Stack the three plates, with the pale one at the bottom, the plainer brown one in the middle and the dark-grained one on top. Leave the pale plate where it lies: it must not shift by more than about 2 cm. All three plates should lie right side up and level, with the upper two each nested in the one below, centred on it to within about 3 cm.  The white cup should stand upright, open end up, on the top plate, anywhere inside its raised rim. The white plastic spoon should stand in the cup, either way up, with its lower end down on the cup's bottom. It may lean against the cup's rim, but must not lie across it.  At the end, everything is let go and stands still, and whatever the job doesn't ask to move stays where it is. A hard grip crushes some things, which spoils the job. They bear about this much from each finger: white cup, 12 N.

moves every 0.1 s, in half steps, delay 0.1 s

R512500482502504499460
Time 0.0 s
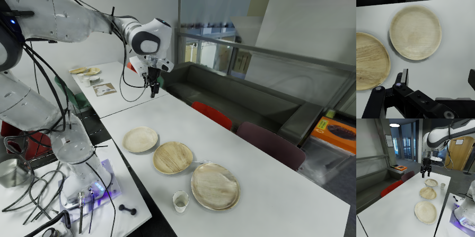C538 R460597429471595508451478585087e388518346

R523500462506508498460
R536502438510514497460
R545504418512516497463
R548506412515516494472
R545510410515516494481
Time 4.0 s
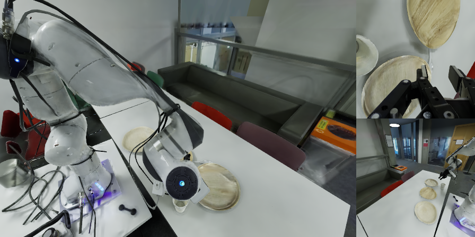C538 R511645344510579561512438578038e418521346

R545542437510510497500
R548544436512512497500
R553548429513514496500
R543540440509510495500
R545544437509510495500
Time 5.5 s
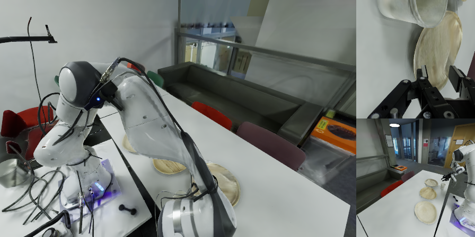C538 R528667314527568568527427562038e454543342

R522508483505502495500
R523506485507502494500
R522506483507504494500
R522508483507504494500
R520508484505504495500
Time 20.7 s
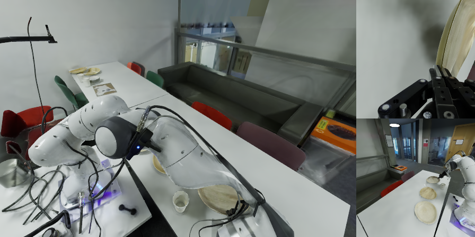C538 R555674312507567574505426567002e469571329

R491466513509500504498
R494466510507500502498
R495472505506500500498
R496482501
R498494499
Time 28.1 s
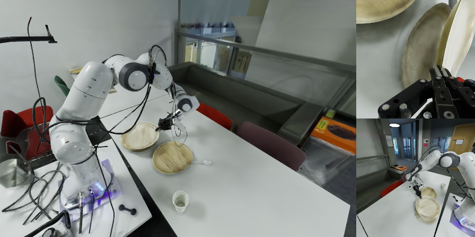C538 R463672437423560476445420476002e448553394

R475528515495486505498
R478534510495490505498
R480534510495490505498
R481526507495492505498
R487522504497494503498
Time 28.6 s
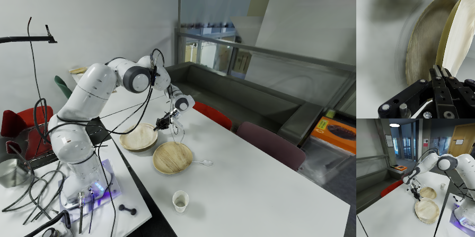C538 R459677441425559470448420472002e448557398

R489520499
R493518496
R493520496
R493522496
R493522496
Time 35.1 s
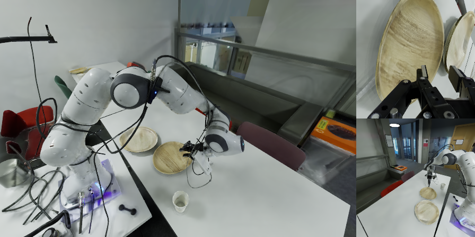C538 R507669386429561535445421526038e462553364

R557502438495534497500
R551504452495528497500
R551504454495526497500
R549506461496524499500
R548506464496524499500
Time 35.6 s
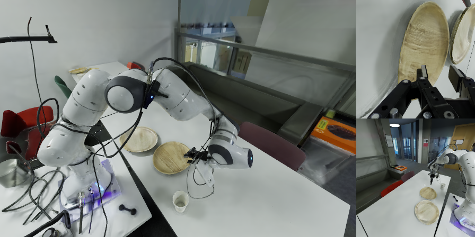C538 R513667375436563545448422535038e463553358

R546508466496522499500
R543510469496520501500
R534512480496514501500
R531514485496512501500
R530516487496512501500
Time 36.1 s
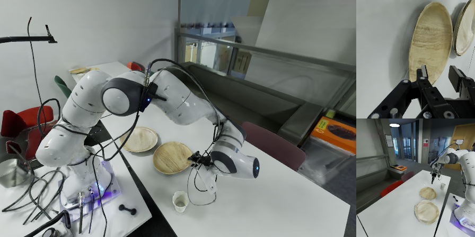C538 R518666369442564550451423540038e463553354

R530516487496512501500
R531518485496512501500
R532518482496512501500
R532518482497512503500
R530520487497510503500
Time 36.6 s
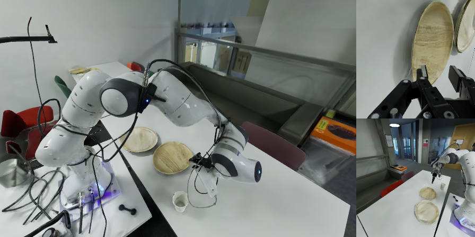C538 R519665367444564552452423543038e463553353

R527520492497508503500
R522520498497506503500
R521520500497506503500
R521520500497504503500
R521520500497504503500
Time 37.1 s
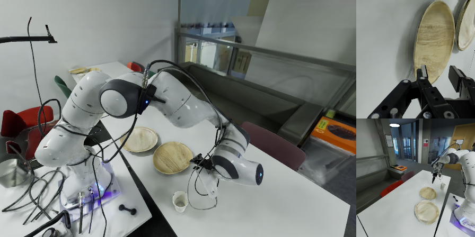C538 R520666365445564553453423544038e463553352

R518518499
R513514501
R508508500
R502500501
R501496502
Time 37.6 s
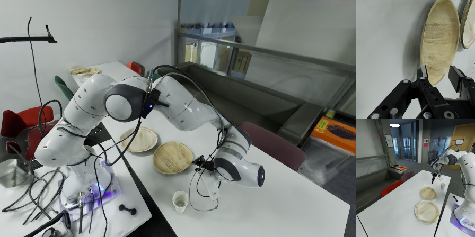C538 R523669365445565553455424546038e465556352

R499492502
R497492503
R494494502
R494494502
R494494500
R494494500
R494496500
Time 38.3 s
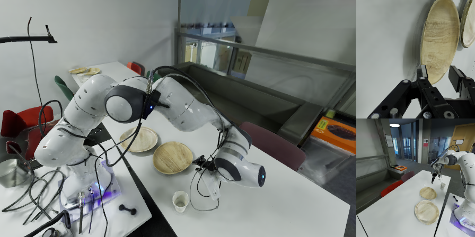C538 R523668365445564553455423545038e465557352

R496496499
R496496499
R496496499
R496498499
R496500499
R496502499
R496502499
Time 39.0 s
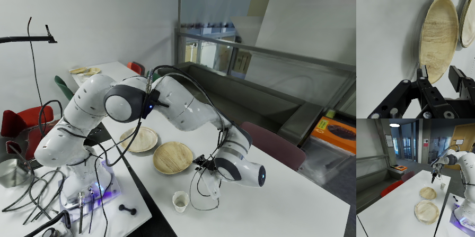C538 R523668366445564554455423545038e465556351

hold
hold
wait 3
R497520503
R492540509
R484566517
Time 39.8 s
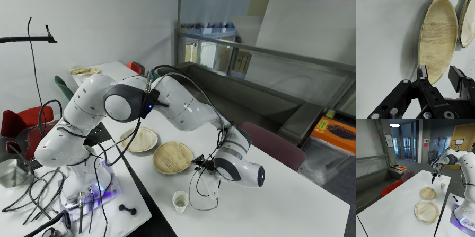C538 R522668366445564554455423545038e465556352

R482590524
R484588523
R478586531
R474582539
R469560546
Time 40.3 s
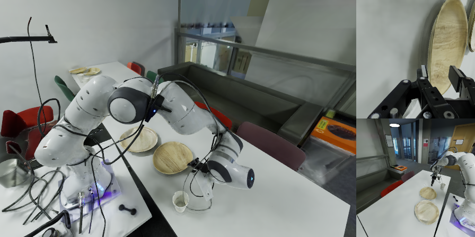C538 R517679369444564553456423546038e466558353

R464542550
R466526547
R467514545503502495500
R480504531502502493500
R491500519502502493500
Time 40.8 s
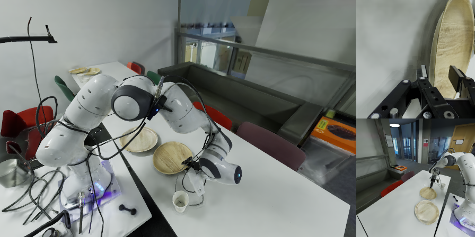C538 R510686377443563552457423546038e466558357

R501500510504502493500
R505500505504502493500
R507504504504502493462
R507504504503502495462
R505504505503502495465
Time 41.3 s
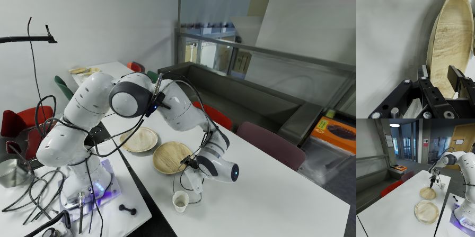C538 R509686378444564552456423546030e465556357

R505502503501502498475
R502502501501500498483
R502500499500500500492
hold
hold
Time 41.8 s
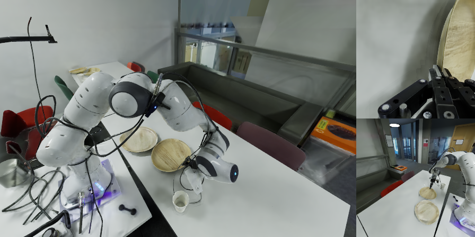C538 R509686379445564554455423545002e465556357

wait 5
R500480500
R500460500
R500428500
R496400499
R491400498
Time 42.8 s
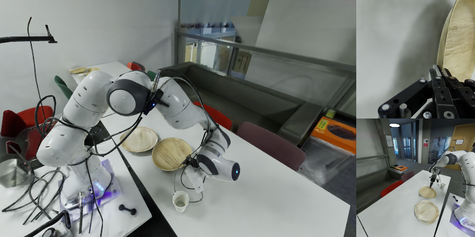C538 R511682379446565554454424545002e463553357

R486408496
R481442493497498505498
R479470491495498505498
R478492490493496506498
R480502489493496506498
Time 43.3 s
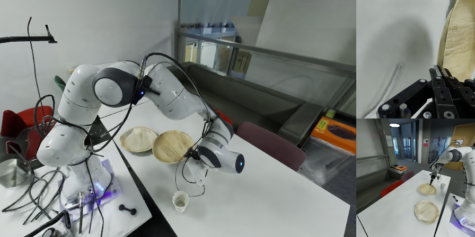C538 R512668380448564556453424544002e458546357

R482502488493496506498
R486502487493496506498
R489500491495496505498
R495498495
R498496499
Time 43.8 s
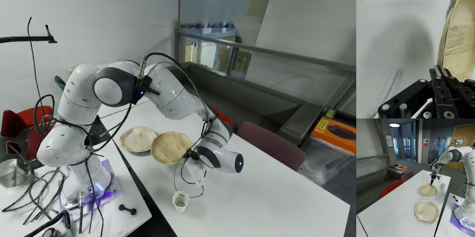C538 R510669379446564554454424546002e457546357

hold
R502498501
R504498501
R504498501
R504498501
R504500501
hold
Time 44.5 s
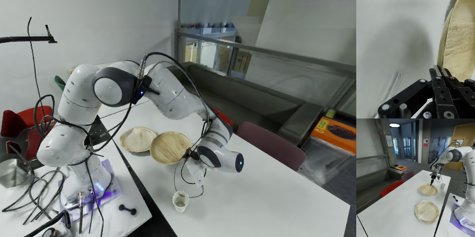C538 R509668379445564553455423545002e457546357

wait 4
R483502515500494500498
R468502532500488500498
R448504550500480500498
R431502565499476498498
R420502570499472496498
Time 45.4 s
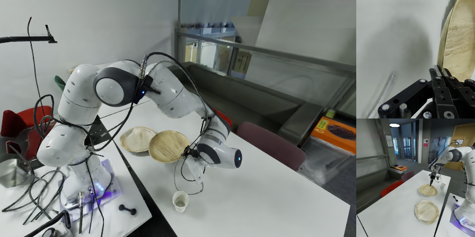C538 R506669383441563550453423542002e457546358

R439500550498480494498
R440500546498480492498
R438502547500478492498
R428504554500476492498
R438504547500480492498
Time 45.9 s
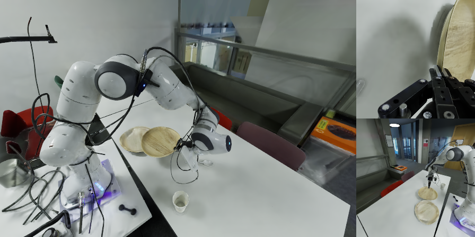C538 R495668395433562541449422536002e454543364

R435506550502478491498
R433506550502476491498
R428506554502474491498
R440506544502478491498
R436506547502476491498
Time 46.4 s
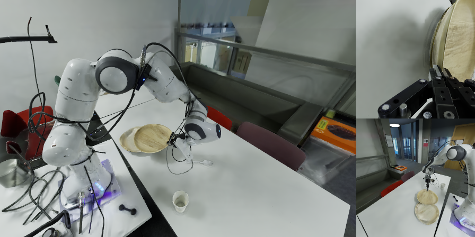C538 R484669406428562530444422528002e450541369

R435506550502476491498
R430506553502472491498
R442506544502478491498
R438506547502476491498
R436508547502476491498
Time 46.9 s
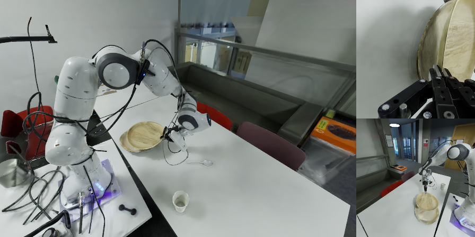C538 R473669416424562519440422518002e447540374

R432508553502476491498
R444508543500480492498
R454522534500484492498
R465534522500488492498
R471542515500490494498
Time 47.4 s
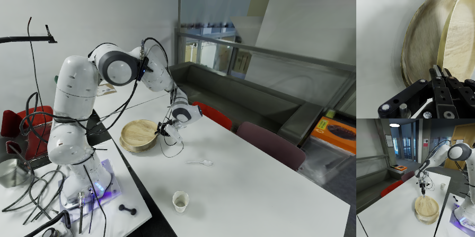C538 R463670426423563509437423509002e444539379

R476546511500492494498
R481542507501494496498
R488542503
R494540500
R498540499
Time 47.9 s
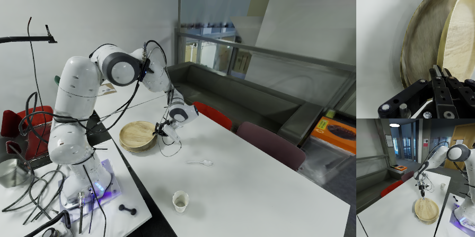C538 R460674428423564506437423507002e444541381

R500540500
R500538500
R501538502
R501534502
R501528504
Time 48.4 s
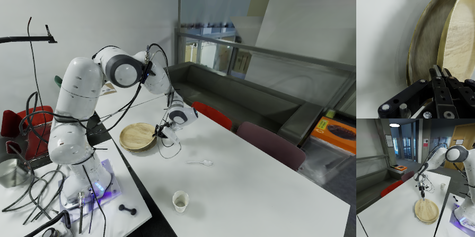C538 R459678428423564505436423508002e446543382

R501522504
R503518503503498495498
R504518505503498495498
R501516504
R501512502
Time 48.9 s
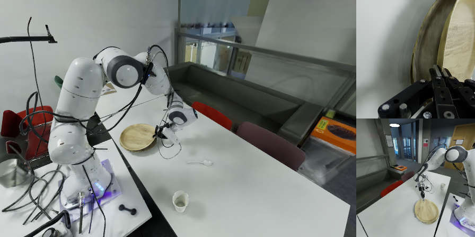C538 R459680428424565505435424507002e446543383

R500506500502500499514
R501502498502500499511
R501498498500502500509
R502498499
hold
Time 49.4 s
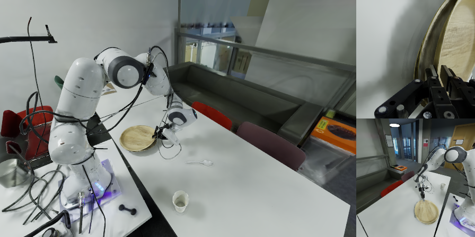C538 R459681428425566505435425506013e447544383

R499496502
R497496505
R497496505
R499496502
hold
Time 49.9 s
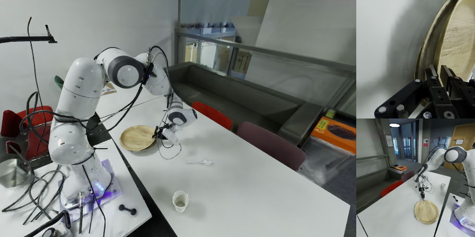C538 R459681428425566505435425506013e447544383

hold
hold
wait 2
R522496498
R545494496
R573476494496500499500
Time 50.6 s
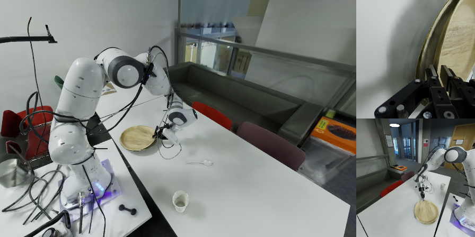C538 R461681428425566506434425507013e447544383

R591462491489498499500
R585460463478496496500
R574466437467496493500
R557474423462494492500
R545482410462494490500
